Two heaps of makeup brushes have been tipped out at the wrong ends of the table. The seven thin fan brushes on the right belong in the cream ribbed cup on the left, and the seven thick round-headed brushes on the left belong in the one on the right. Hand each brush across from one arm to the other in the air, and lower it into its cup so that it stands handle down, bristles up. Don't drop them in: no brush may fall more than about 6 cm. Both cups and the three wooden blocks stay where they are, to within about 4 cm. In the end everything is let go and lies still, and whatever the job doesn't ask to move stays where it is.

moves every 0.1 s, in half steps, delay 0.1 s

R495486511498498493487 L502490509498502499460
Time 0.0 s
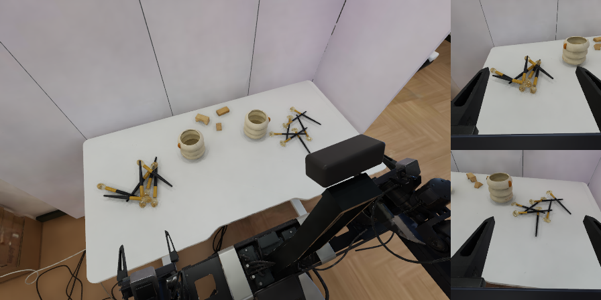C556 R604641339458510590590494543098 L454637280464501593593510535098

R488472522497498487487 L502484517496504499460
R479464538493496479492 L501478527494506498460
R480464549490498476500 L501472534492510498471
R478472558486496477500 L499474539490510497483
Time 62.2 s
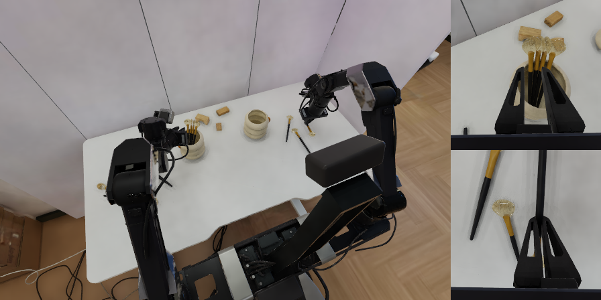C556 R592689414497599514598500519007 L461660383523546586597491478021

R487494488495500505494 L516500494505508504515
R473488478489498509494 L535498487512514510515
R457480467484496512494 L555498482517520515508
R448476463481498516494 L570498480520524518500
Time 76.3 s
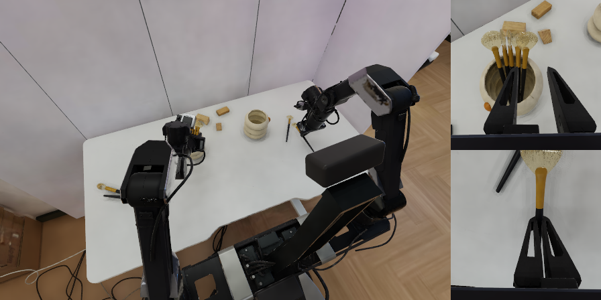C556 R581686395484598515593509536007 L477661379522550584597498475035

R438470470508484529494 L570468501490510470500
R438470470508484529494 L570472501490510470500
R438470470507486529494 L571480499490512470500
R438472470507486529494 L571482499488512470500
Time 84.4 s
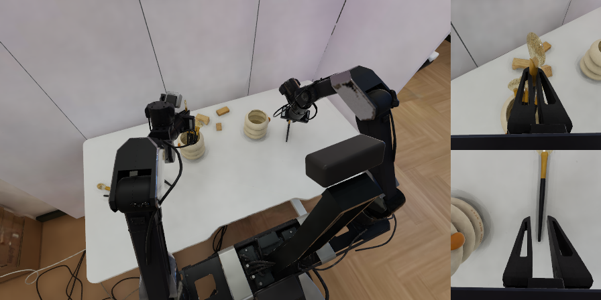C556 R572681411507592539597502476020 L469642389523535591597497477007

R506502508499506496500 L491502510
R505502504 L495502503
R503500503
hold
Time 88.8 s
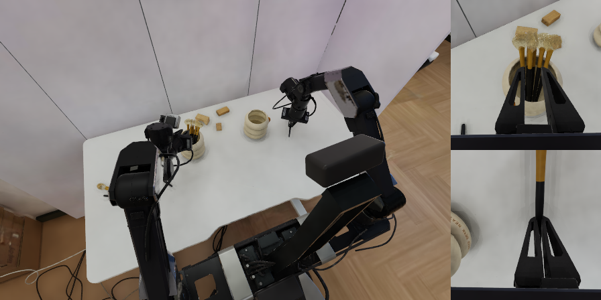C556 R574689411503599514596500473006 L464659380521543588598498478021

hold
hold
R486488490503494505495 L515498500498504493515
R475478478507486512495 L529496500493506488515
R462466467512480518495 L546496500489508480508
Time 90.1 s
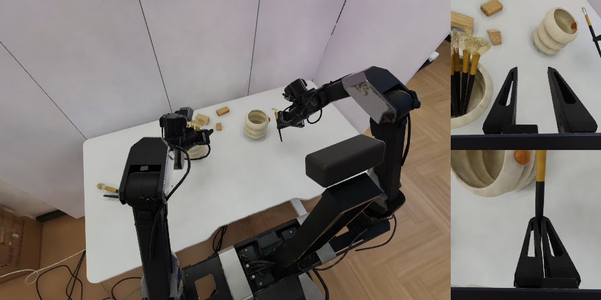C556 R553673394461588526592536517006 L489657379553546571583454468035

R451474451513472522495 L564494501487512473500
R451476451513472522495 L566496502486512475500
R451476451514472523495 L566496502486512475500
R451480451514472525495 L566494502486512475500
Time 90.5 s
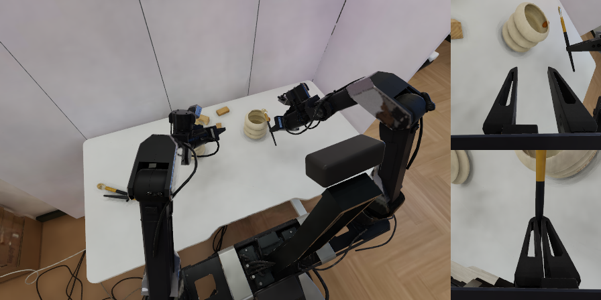C556 R543667385442578524579548538006 L501655379567541562570436467035

R455484454513474522495 L562494501488512476500
R473494470507484512495 L541496501494508486500
R476496473508486510495 L535498501495506488500
R474492474507484512495 L535496501494506486500
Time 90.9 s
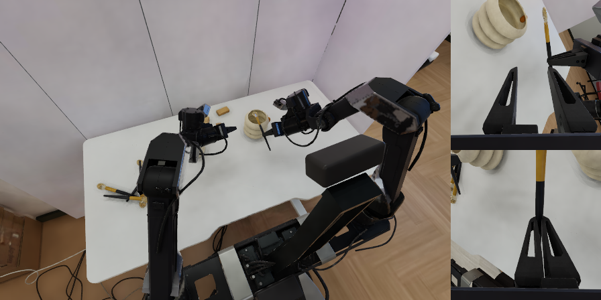C556 R536665379430568521567553551006 L509655379575537555559426469035

R473494472507484512495 L537496500495508488500
R479496480506488510495 L532500498494506490500
R489500487503492505495 L518498501498504493500
R491502489501494504495 L516498500499504496500
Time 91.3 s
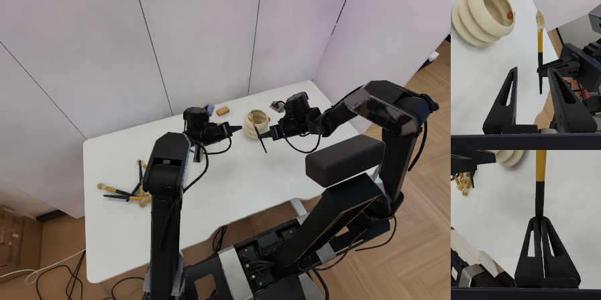C556 R532663375424562517559555559006 L514654378579533551552421470035

R489500489503494505495 L516498502497502495500
R487502486503494505495 L518496501498504493500
R487502486503492505495 L519498499498504493500
R489502487501492504495 L518498501497502495500
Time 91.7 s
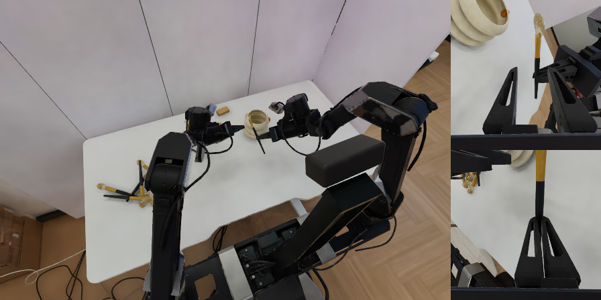C556 R530662373421559515554556563006 L516654378581531549549418471035

R491504487501494504495 L518498501497504495500
R494504492 L515498500
R497506495 L508500500
R499504498 L506500500
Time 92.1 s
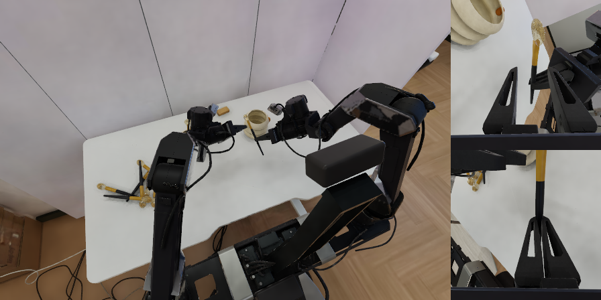C556 R529662372419557514551557565006 L518654378583530548547417471035

R499504498 L506500500
R499504498 L504500499
R499504498 L504500499
hold
hold
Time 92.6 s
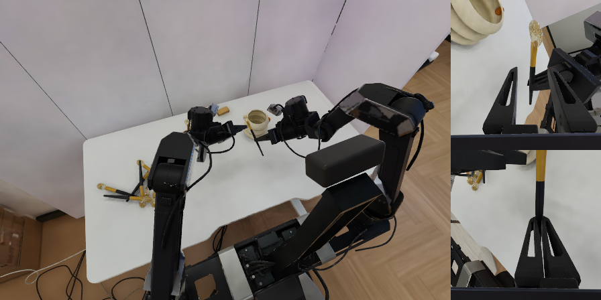C556 R528663371419557513551557565006 L519654378583530547547416471035

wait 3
L516504509502500501488
L530508519502500501488
L540514521501500502493
L538516521
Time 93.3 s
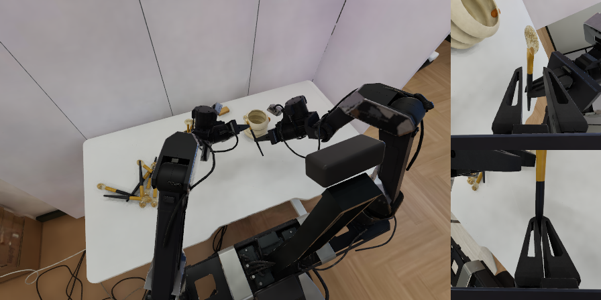C556 R528663371419557513551557565006 L523655381583529547546417469024

L522510512500500500476
L507506504500500500476
L498502501500498500489
L498500501500498500494
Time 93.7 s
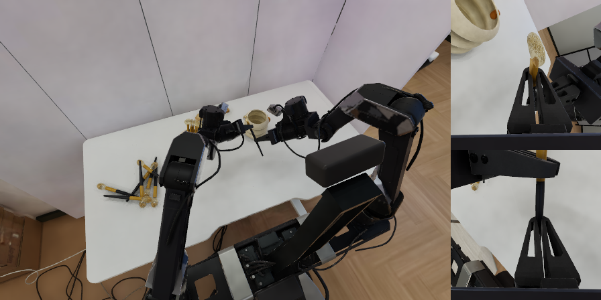C556 R528663371419557513551557565006 L526656382583529547547417470007

L498498501500500500494
L498498501500500500494
R500498500500500500514
R500498500500500500514
R500500500500500500510
hold
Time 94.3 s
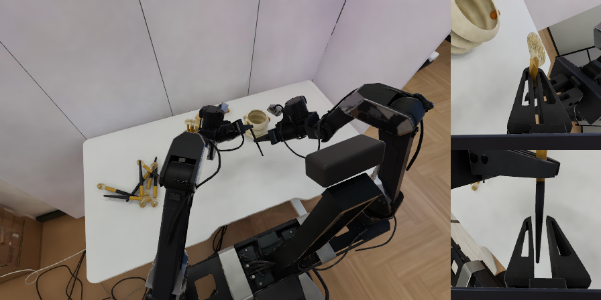C556 R528663371419557513551557565019 L526656382583529547547417470007

hold
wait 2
R517488498 L496498499
R535474495 L493498496
R537472500504502501500 L474494497506496510494
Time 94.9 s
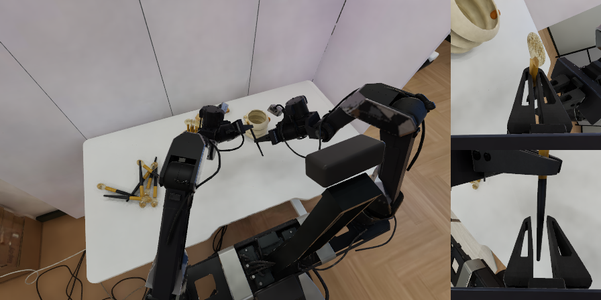C556 R531661370419557512550557565019 L526656382583529547547417470007

R532478505506504500500 L457486496512492518494
R535488510511504497500 L437478497514486523494
R543490516518508497500 L428474497518484526494
R546490521524510496517 L424476498519484528494
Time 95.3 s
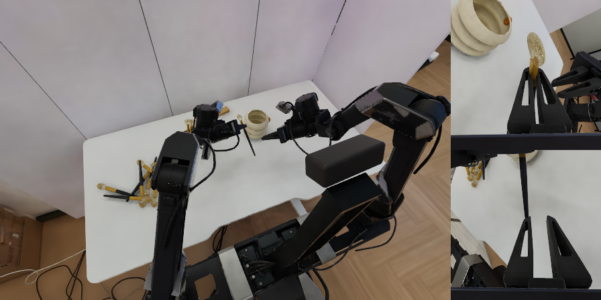C556 R537658371420557519552551568019 L516654382574536556561429465007

R544492521526510497517 L424476496519484528494
R542494522526510497510 L425478494517484528494
R542496522526510497500 L425478494517484530494
R542496522524510496500 L424478496517484530494
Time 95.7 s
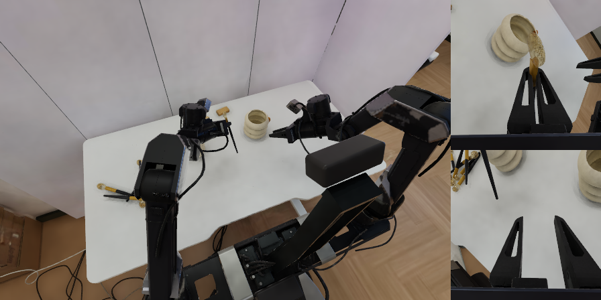C556 R545656375423554533557536574035 L502650381560542569578448464007

R544496521524510494500 L425476494517486528494
R542494522526510495500 L425478494519486528494
R542496520524508496500 L422478495519484528494
R542496520524508496500 L423480500519484528494
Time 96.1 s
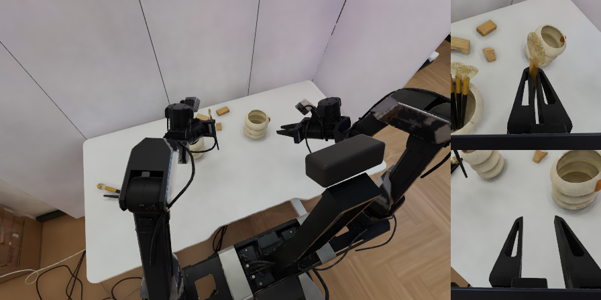C556 R552655379426549546561521576035 L488646381544542579589471466007

R542498520524510496500 L429480503519484528494
R527498514515508498500 L453488504512490518494
R524502511511506497500 L466494511509492513494
R523502513511506497500 L467496522510492515494
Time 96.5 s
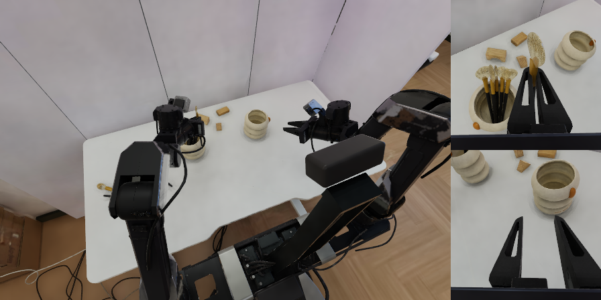C556 R557654382429543555564510576035 L478643382532540586595487471007

R525502513511506497500 L466496524510492515494
R522502510509506498500 L471500521508492510494
R518502509507506498500 L480502519504494507494
R515504506505504497500 L485502517505496505494
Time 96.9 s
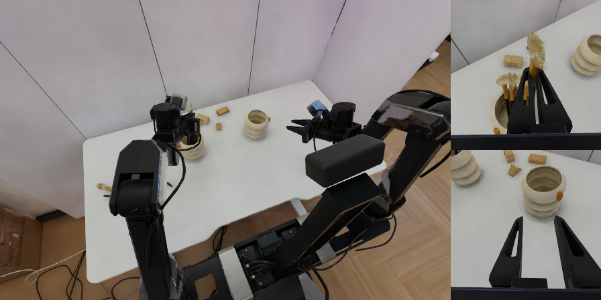C556 R560654383431540560567504574035 L473642386524537590597497475007

R513502506504504499500 L489502516503496505494
R511502505 L487504515503496505494
R511504505503502497500 L489502516503498505494
R510502507505502497500 L490504514503498505494
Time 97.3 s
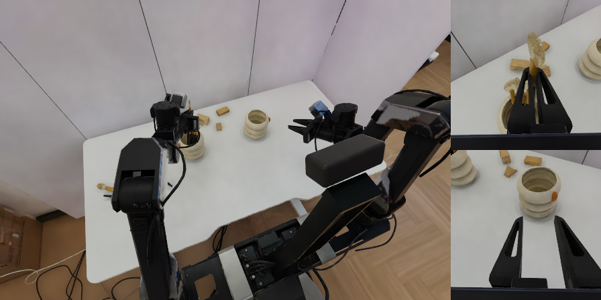C556 R562654384431539561567502574035 L471642389522536591597500476007

R509502507 L491502510
R507504504 L494500507
R506504502 L495500503
R506504502 L496500501
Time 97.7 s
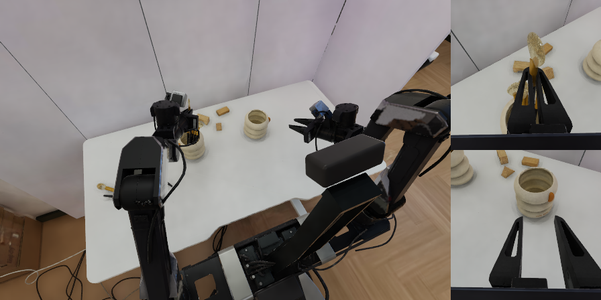C556 R562654384432538562568500574035 L471642390521535591597501477007

R504502501 L496502501
R503502503 L496502501
L496502501
hold
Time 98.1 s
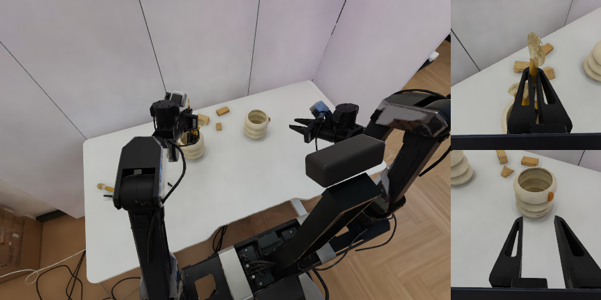C556 R563654385432538563568500574035 L470642390521535591597502477007

hold
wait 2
L501518498
L501536496498500501494
L500562492491500502494
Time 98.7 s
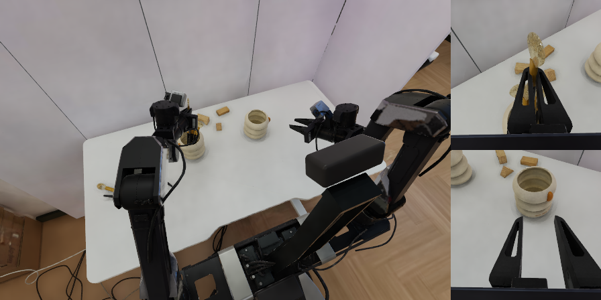C556 R563654385432538563568500573035 L470644391521534592597502477007

L501574490491500502494
L502574492491500502494
L502574492491500502494
L502564492493500502494
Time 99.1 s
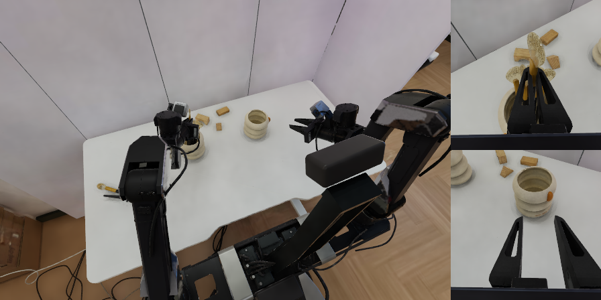C556 R563654385432538563568500573035 L470657390519539590597502478007

L503558490493500502494
L504548493
L504540495496500501494
L505524495496502501516
